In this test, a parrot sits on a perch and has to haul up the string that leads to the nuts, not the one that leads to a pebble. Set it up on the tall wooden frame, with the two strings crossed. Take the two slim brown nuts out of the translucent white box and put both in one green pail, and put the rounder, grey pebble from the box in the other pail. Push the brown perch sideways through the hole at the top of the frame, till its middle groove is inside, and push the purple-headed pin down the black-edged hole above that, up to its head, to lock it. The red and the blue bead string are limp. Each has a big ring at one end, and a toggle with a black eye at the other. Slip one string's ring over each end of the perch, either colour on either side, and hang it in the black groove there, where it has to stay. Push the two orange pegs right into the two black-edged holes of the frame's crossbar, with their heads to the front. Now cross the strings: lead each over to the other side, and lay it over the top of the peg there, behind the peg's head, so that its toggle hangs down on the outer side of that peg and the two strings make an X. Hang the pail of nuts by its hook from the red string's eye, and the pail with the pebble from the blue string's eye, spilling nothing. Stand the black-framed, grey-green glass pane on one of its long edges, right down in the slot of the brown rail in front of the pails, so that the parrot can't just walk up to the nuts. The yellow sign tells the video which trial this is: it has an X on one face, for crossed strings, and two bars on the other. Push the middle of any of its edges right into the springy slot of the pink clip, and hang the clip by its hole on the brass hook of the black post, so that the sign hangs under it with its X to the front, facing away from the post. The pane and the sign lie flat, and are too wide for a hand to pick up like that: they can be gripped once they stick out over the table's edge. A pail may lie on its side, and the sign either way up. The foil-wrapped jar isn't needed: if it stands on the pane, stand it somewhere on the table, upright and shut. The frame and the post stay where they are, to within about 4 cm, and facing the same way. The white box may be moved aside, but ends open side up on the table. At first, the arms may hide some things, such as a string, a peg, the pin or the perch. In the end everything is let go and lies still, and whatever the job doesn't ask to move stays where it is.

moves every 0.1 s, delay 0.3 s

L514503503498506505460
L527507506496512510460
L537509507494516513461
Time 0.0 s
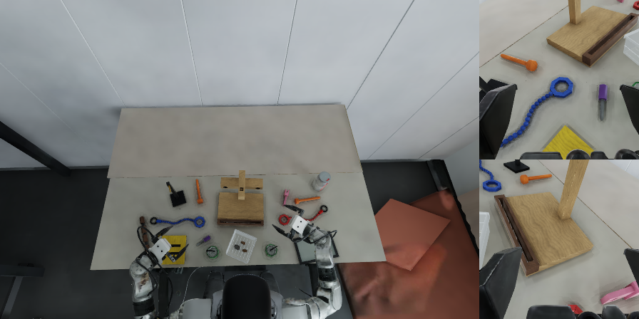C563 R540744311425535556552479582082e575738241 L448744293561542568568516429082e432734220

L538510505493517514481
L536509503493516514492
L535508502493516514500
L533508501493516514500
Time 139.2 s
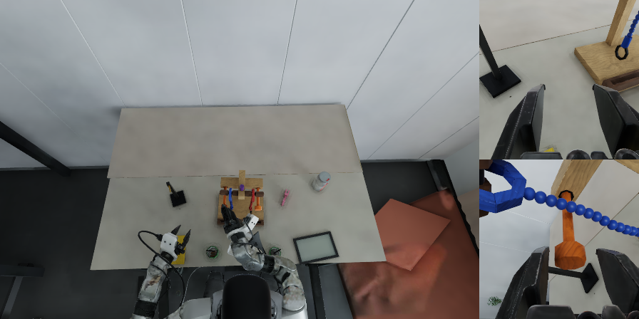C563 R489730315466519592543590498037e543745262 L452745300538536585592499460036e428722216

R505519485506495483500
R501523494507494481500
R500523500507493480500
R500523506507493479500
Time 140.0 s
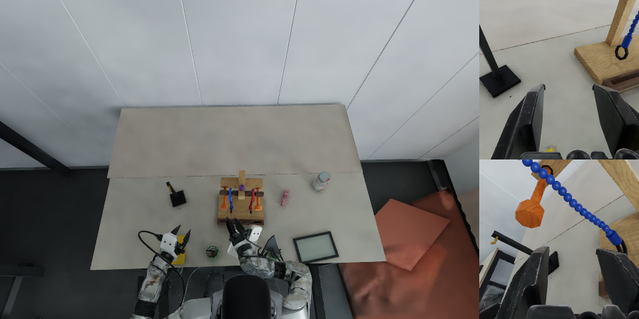C563 R493740307463519591570570514037e554744259 L452745300538536585592499460036e428722216

R503520513507493479500
R504519513507493479500
R504517512507494479500
R505516512508494479500
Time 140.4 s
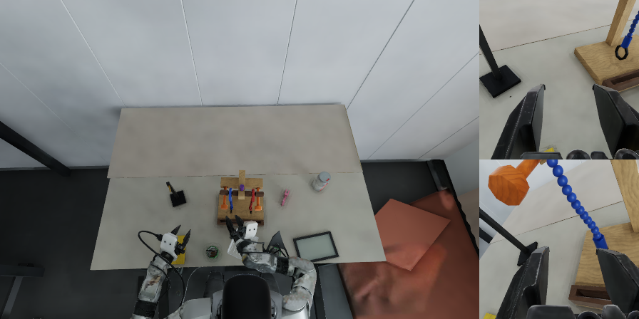C563 R493747311459522589583550526037e557740262 L452745300538536585592499460036e428722216

R505515511508494479500
R506514511508494479500
R506513510508494479500
R504511515506496485500
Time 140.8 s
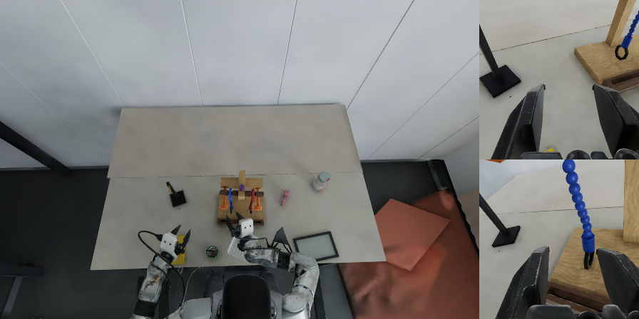C563 R494752314456525587589525538037e559736265 L452745300538536585592499460036e428722216

R501508517504498491500
R499505517502500496500
R499503516
R500501515
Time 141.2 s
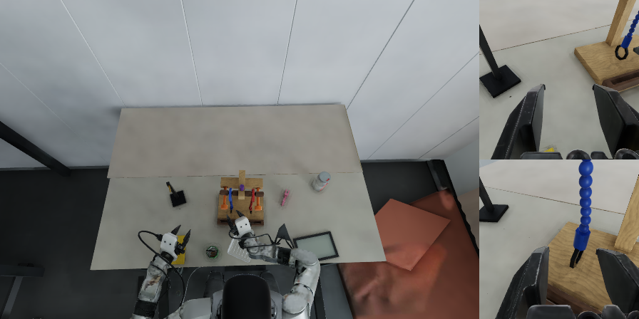C563 R494757317454528585588503546037e559733268 L452745300538536585592499460036e428722216

R500500514
R500499514
R500498514
R501497514501503501500
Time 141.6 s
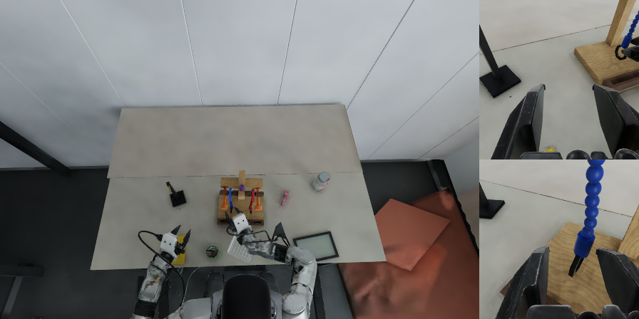C563 R492759320454529584588500548037e556734269 L452745300538536585592499460036e428722216

R502496512501503501500
R503495510501503501500
R503494508501503502500
R503494507501502502500
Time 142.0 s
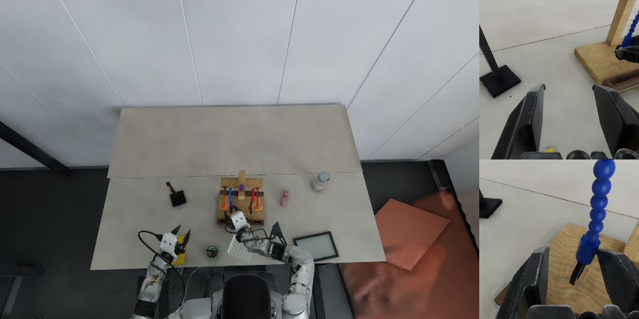C563 R491760322454529584588500548037e554734270 L452745300538536585592499460036e428722216

R504494507501502502500
R504494507
R504495506
R502497504
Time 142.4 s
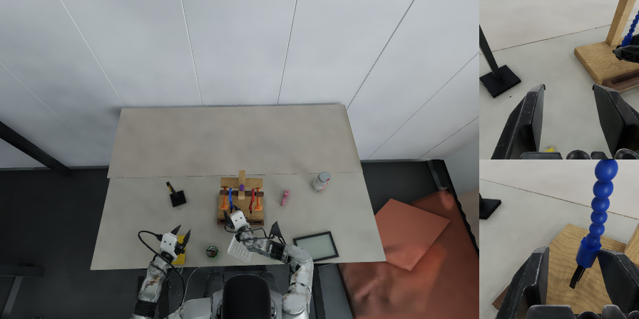C563 R491760323454529584588500548037e554734270 L452745300538536585592499460036e428722216

R501499502
hold
hold
hold
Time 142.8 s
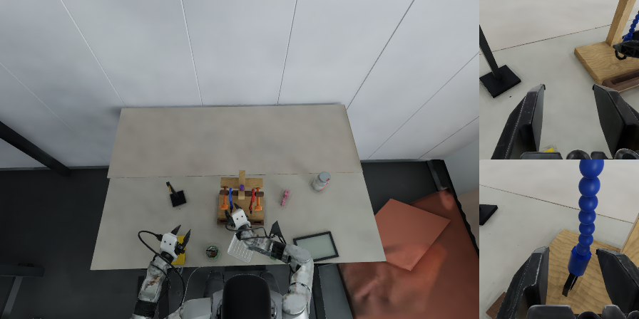C563 R492759324455528585589500546037e554734270 L452745300538536585592499460036e428722216

R500500500500500500469
R500500500500500500469
R500500500500500500480
R500500500500500500494
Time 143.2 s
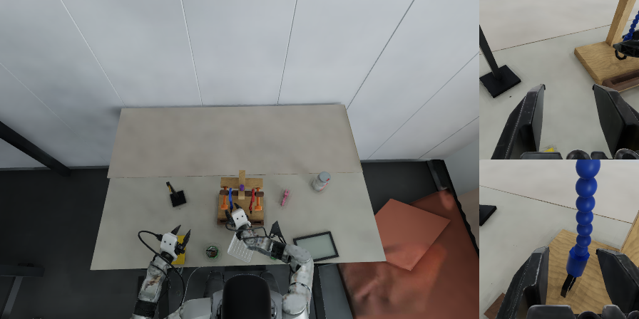C563 R492759325456528585589500546032e554734270 L452745300538536585592499460036e428722216

R500500500500500500494
R500500500500500500494
R506494487
R512489474
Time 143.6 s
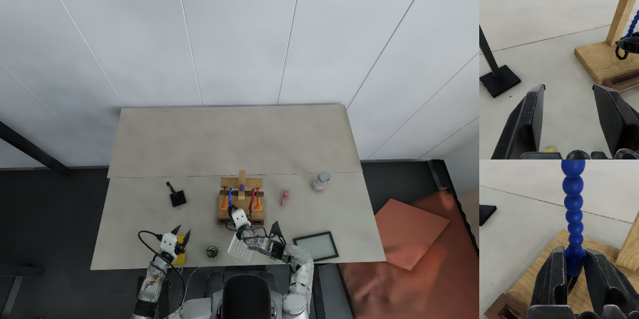C563 R492759325456528585589500546013e554733270 L452745300538536585592499460036e428722216

R512488469
R514486465
R521481465
R532473470
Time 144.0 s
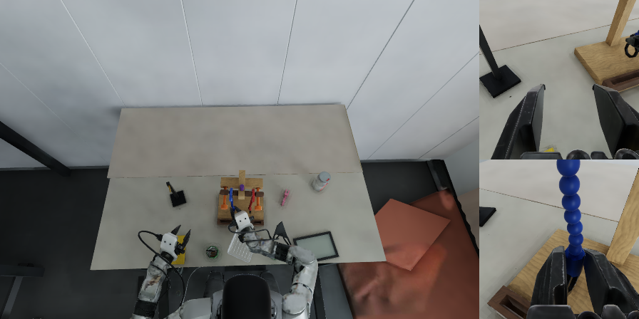C563 R495756321457527586589500545013e558732268 L452745300538536585592499460036e428722216

R534468475
R535464483
R531460487
R527458492499498502490
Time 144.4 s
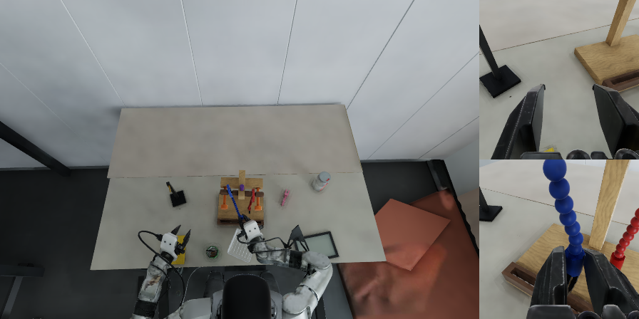C563 R505748311457527586589499545013e569726264 L452745300538536585592499460036e428722216

R526457495
R521461502498499502490
R518465508498499502490
R512479519497499501490
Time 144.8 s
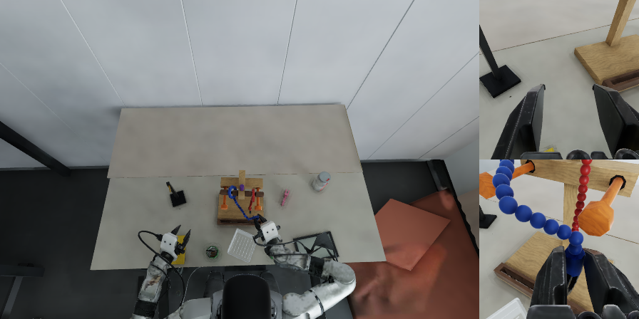C563 R518734308457527586589498545013e580712255 L452745300538536585592499460036e428722216

R513491530497501500490
R511504536497501500490
R512511538498502499490
R510523527499503499490
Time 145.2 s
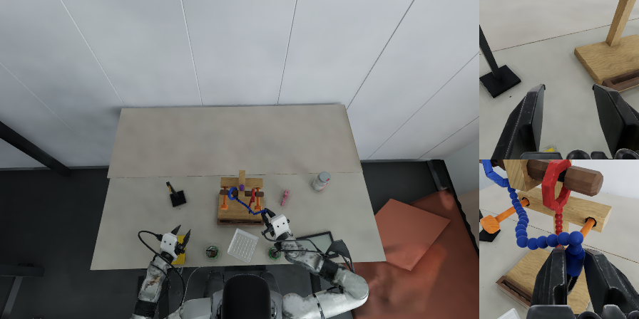C563 R522722312454526585588500548013e582702250 L452745300538536585592499460036e428722216

R508532516500503498490
R504535507
R500530505
R501520504
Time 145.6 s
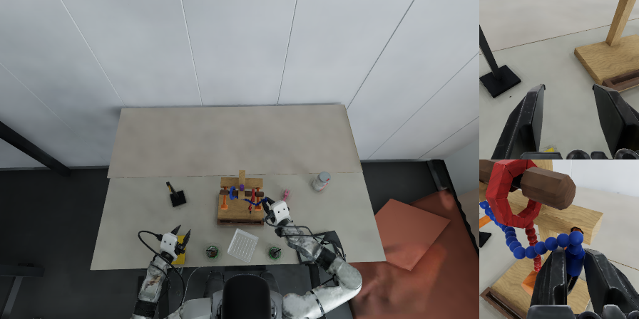C563 R524726321453528584588502548013e580706255 L452745300538536585592499460036e428722216

R500517503
R498516502
R497518501
R499513501
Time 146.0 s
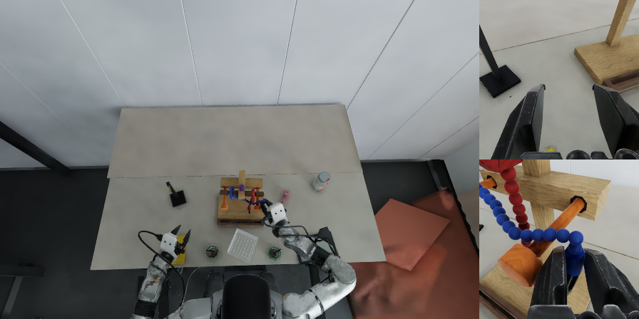C563 R523735323454527585588502547013e579711257 L452745300538536585592499460036e428722216

R501510502
R501510501
R500511500
R500511501
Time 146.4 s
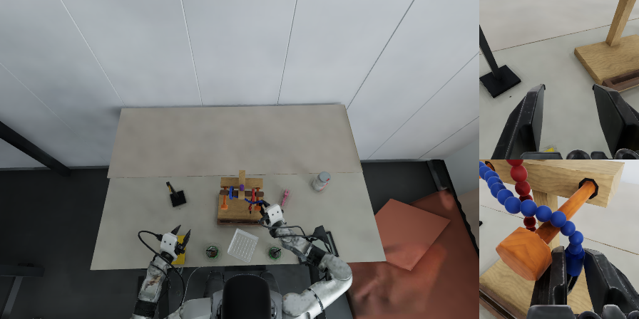C563 R521739323454527585588502547013e578714259 L452745300538536585592499460036e428722216

R500511501
R500512501
R502509501
R503507500
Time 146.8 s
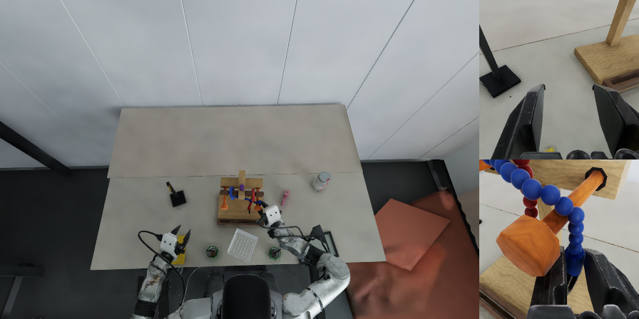C563 R519741323454527585588502547013e577716259 L452745300538536585592499460036e428722216

R504504500
R503503500
R503503500
R503503500
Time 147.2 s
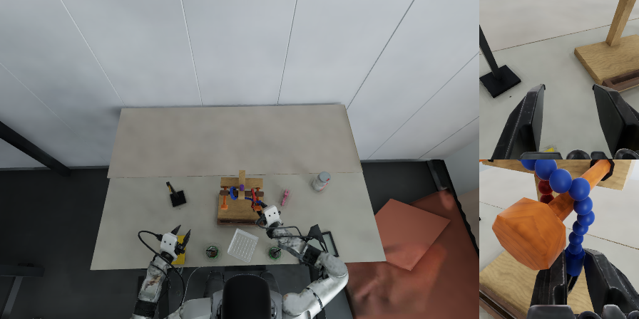C563 R519743323454527585588501547013e576718260 L452745300538536585592499460036e428722216

R502503500
R502502500
R502501501
hold
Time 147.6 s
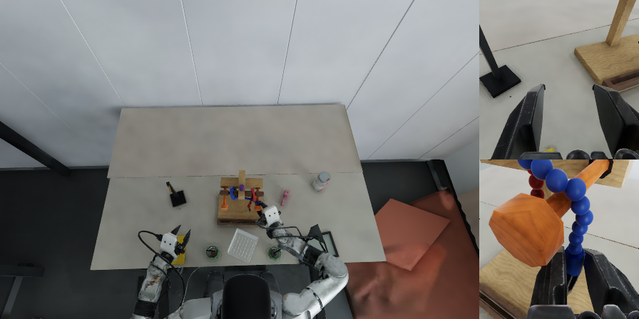C563 R519744323455527585588501547013e576718260 L452745300538536585592499460036e428722216

hold
hold
hold
hold
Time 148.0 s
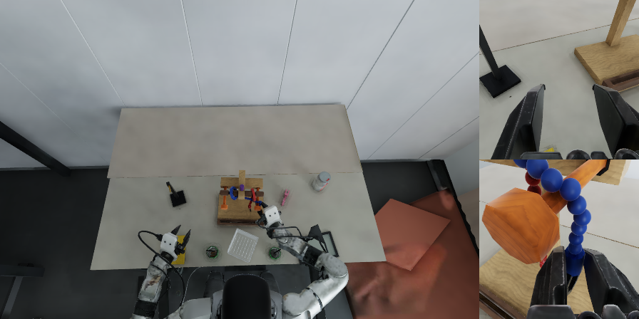C563 R520744323456527585589501546013e576718260 L452745300538536585592499460036e428722216

R500500500500500500520
R500500500499500500520
R500500500500500500516
hold
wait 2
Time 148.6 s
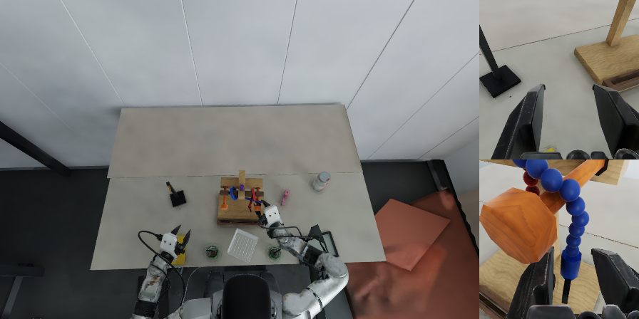C563 R520744323456527585589500546031e576718260 L452745300538536585592499460036e428722216

hold
R501499497 L514503505500501499500
R502498494 L528505509501502499500
R503498492 L539508511501503499500
R504496489 L541512509499503500500
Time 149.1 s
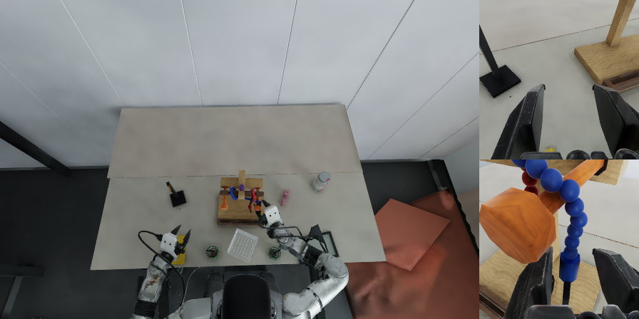C563 R520744323456527585589500546032e577717260 L452745300538536585592499460036e428723217

R506495487 L541513509499504500500
R507494485 L541514508498504500500
R508499487500497501500 L541515508499504500500
R510505490501494502500 L542515508498504500500
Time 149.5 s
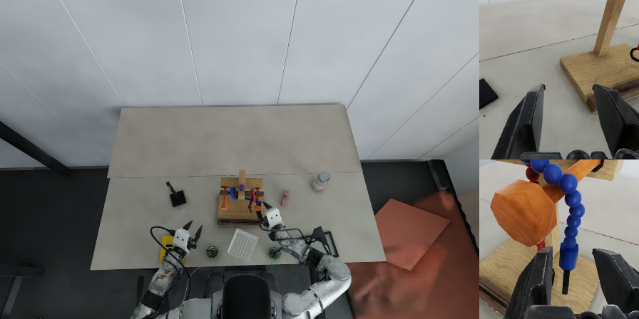C563 R522744321456528585589500546032e578716257 L465746305541532585591498458036e428727224

R511509492501492502500 L541514508499504501500
R513513494502491502500 L541515508499503501500
R515517494502490502500 L540516508499503501500
R516519495502490502500 L540514509499503501500
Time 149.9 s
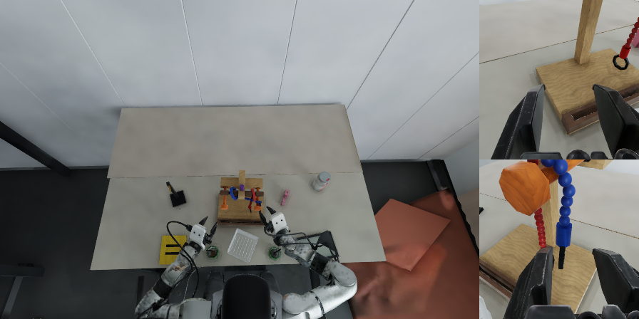C563 R525744316453528583587502549032e581715253 L479748309545531584589497454036e431734234

R520519493502489502500 L540513509500504502500
R523519491502488501500 L541512510500504502500
R522519489501488501500 L538512509500504502500
R525518486502487501500 L537511509500504501500
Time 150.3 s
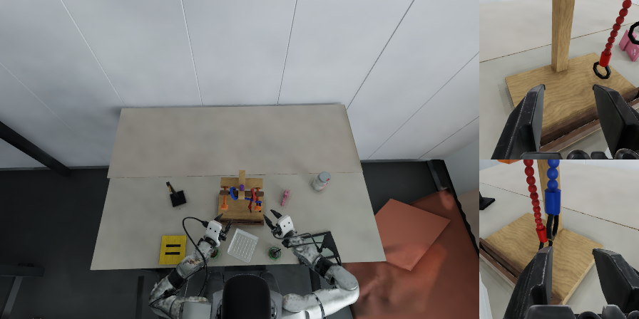C563 R530750314442525578581504559032e582716249 L493751313548530583587496451036e438742243

R528520482501485501500 L537510509501503501500
R524515485501489500500 L529506507502503501500
R525512483501489499500 L521504509502502501500
R526512477501488499500 L517503512
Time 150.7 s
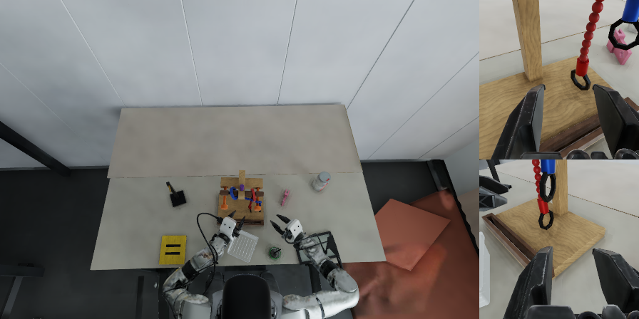C563 R537757310430523568570504571032e582719247 L506755316551530581585496448036e447747250

R525512479500490499500 L516501512
R523508476501489497500 L515501513
R521507470500487495500 L514501514
R520507469500488495500 L513501514
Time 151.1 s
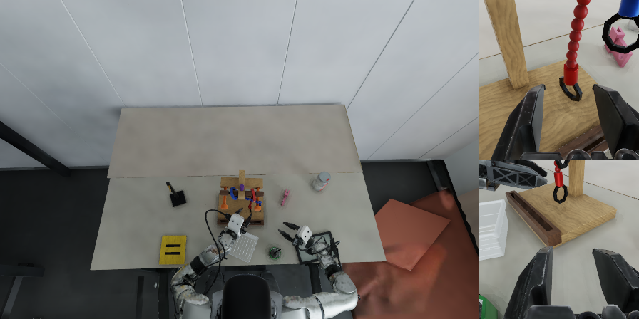C563 R545762303420522556558504581032e582722245 L512758320550531581585497448036e453748254

R513505467499489494500 L511499507
R506503467498490493500 L508496503502502500500
R501503467498489493500 L508493500502503500500
R498505472497491495500 L508492500503503500500
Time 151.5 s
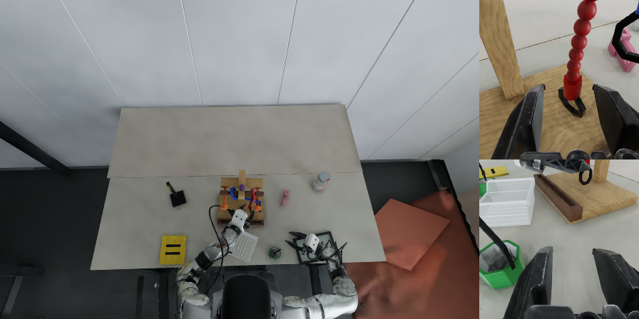C563 R551764293413525543545501589032e583722243 L514760324550531581585497448036e456748257

R496505478497494496500 L508493499502502500500
R495505481497496495500 L508493499502502500500
R494505484497497496500 L505495500
R495505485497498496500 L503496499
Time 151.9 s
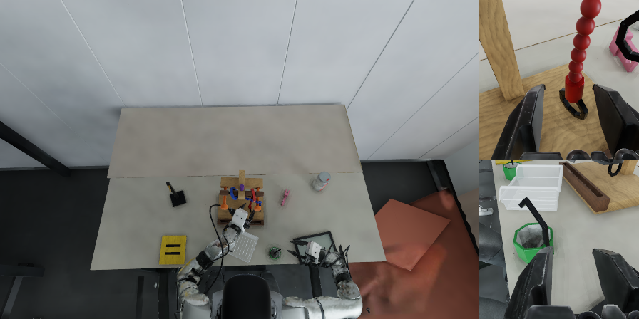C563 R551764284411531533535499594032e584719240 L515761325550531580585497448036e457748258

R496504487497498497500 L502497499
R497504487497498497500 L502498500
R496504488496499497500
R497505488496499497500
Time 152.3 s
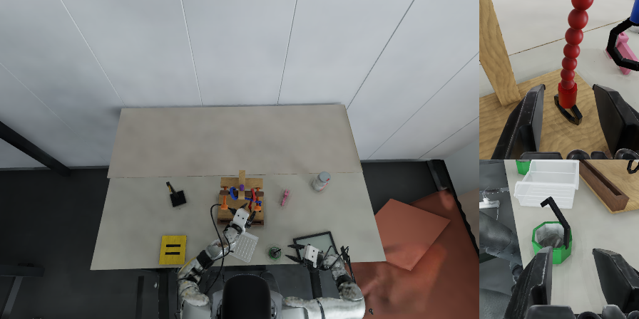C563 R548764280411535529530498595032e585716239 L516759325551530580585498447036e457748258

R498505490496499498500
R500505493497500499500
R502504494497501498500
R503504495497501498500
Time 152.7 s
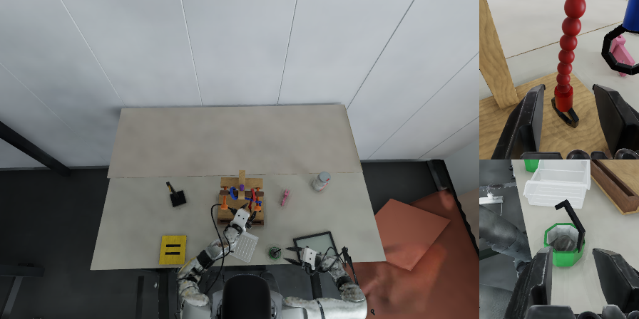C563 R546764278411537526528499596032e585714239 L517759325552530580584499446036e457748258

R503504495497501499500
R503505496
R503504497
R501502498
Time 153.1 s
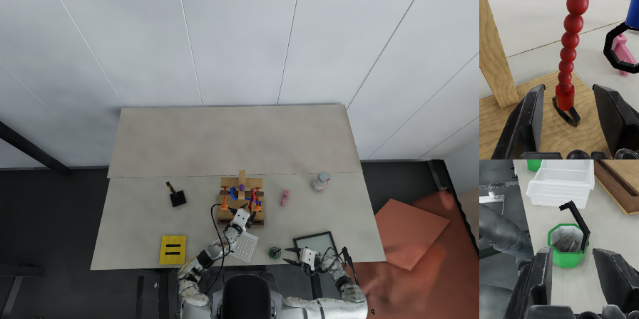C563 R546764277411538526527499596032e585714238 L516759325551530580584499446036e457748258

R501500499
hold
hold
hold
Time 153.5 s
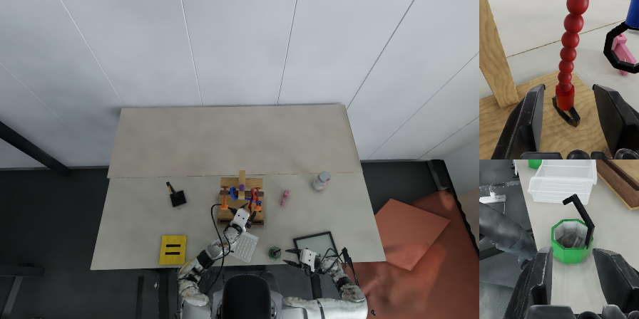C563 R546765276411539526528501596032e585714238 L516759325551530580584499446036e457748258

hold
L500500500500500500469
L499500500500500500469
L500500500500500499482
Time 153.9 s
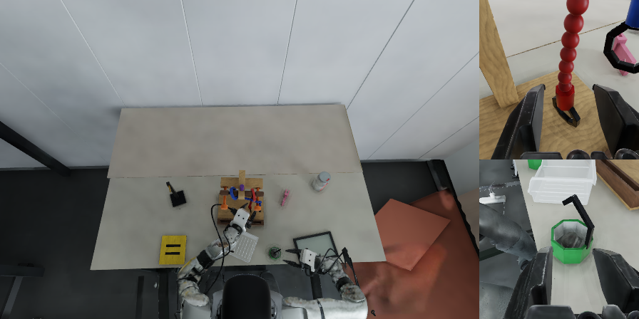C563 R546765276411538526528501596032e585714238 L516759325551530580584499446036e457748258

L500500499500500499494
L500500500500500500494
L499501499500500500494
L493495487
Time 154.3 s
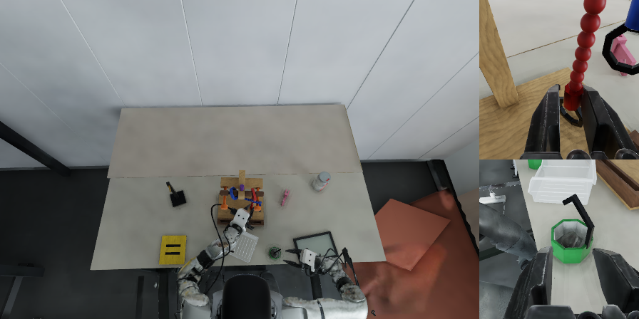C563 R546765276411538526528501596032e585714238 L516759325551530580584498446012e457748258

L487490474
L487486471
L482479472
L476474472
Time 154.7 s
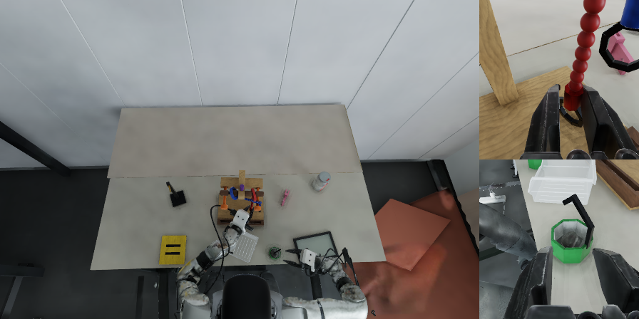C563 R546765276411538526528501596032e585714238 L515759322551530580584498447012e456748257

L465467476
L462462481
L461458489
L465456493
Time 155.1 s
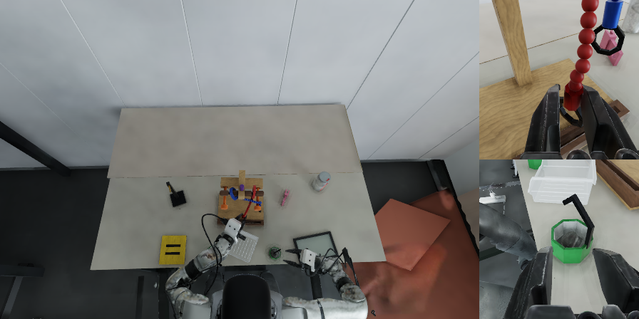C563 R546765276411538526528501596032e585714238 L507752313551530581585499447012e446746251

L468454497
L469455499
L474458506
L478460512
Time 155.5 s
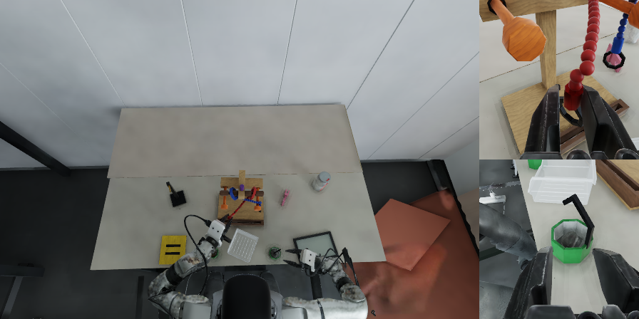C563 R546765276411538526528501596032e585714238 L493738310551529581585500447012e435737247

L483474524
L485487531
L489502537497498499490
L489513538497497501490e511505520
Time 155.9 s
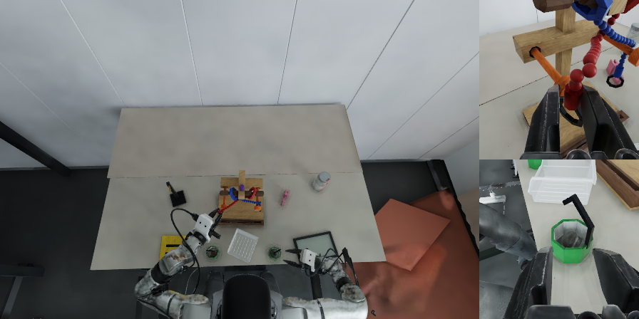C563 R546765276411538526528501596032e585714238 L486724312553528580584500445012e430727249

L491525527498497501490
L492534516498497501490
L495533508
L500527505
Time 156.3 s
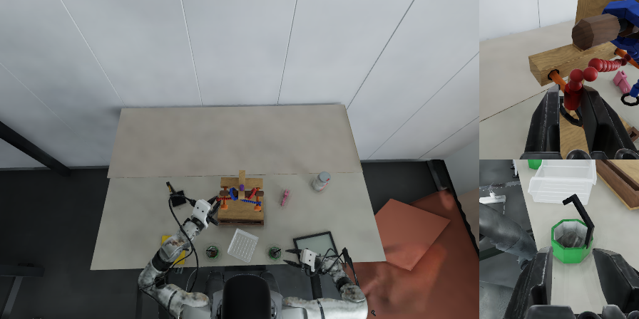C563 R546765276411538526528501596032e585714238 L485723323554528579583497444012e432726255

L499516504
L501514503
L504516501
L506517500
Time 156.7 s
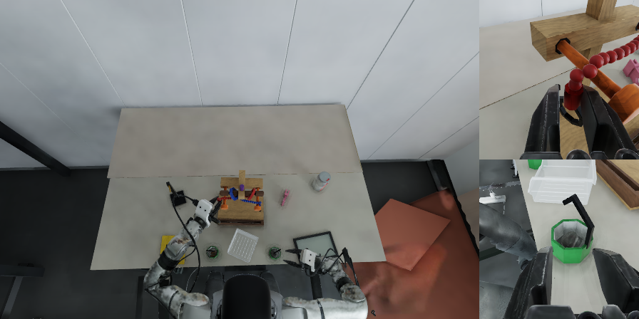C563 R546765276411538526528501596032e585714238 L485734325553529580584497446012e434732254

L503511500
L500507502
L499507502
L500508502
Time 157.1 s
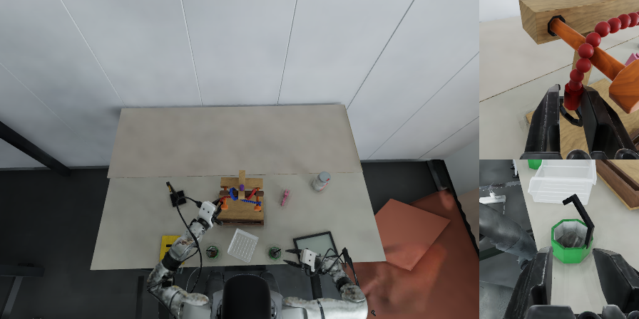C563 R546765276411538526528501596032e585714238 L487739325553530580584497446012e436734254

L499509502
L499509502
L499509502
L499506501
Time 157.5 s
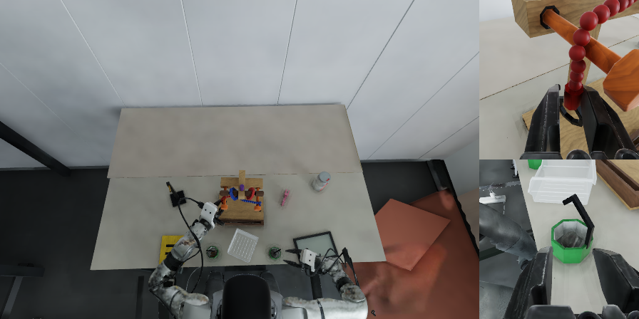C563 R546765276411538526528501596032e585714238 L489741325553529580584497445012e437736254

L497503501
L496501502
L496500502
L496501502
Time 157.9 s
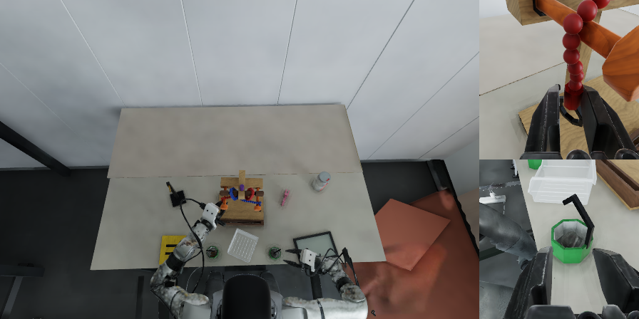C563 R546765276411538526528501596032e585714238 L490744325553529580584497445012e438737253

L496500502
L496500502
L497500501
L498500501
hold
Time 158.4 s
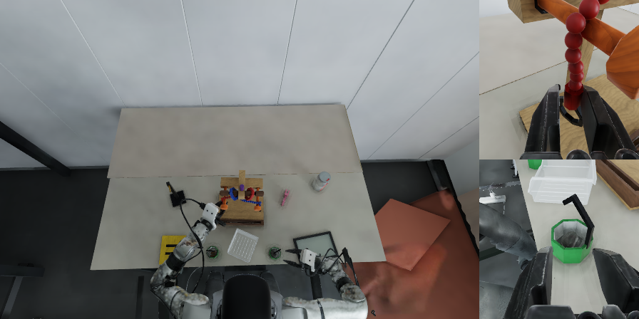C563 R546765276411538526528501596032e585714238 L489744325553530580584497446012e438737253

hold
hold
R500500500500500500532 L499500500500500501540
R500500500500500500532 L500499500500500500540
R500500500500500500521 L500500500500500500540
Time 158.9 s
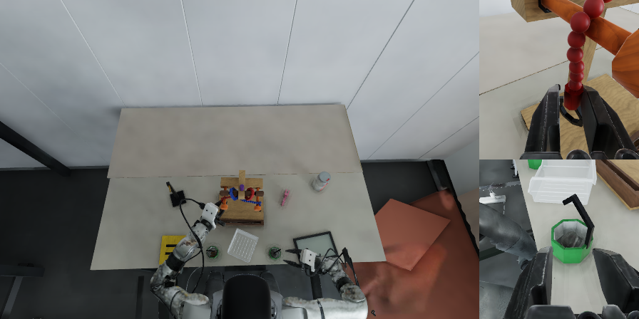C563 R546765276411538526528501596032e585714238 L489744326552530580584497446012e438737253

L501500500500501500522
L501500499500501500509
hold
hold
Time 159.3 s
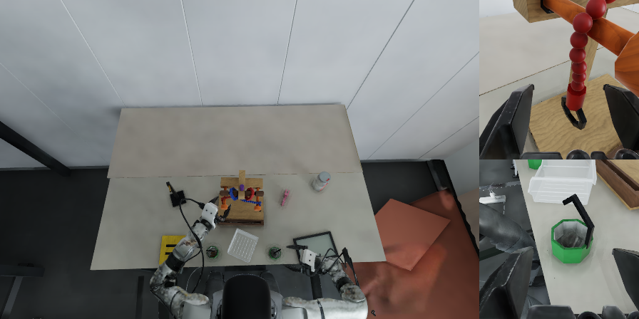C563 R546765276411538526528501596063e585714238 L489744326552530580584497447057e438737253

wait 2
L498498496
L496497492
L493495487
L491493483
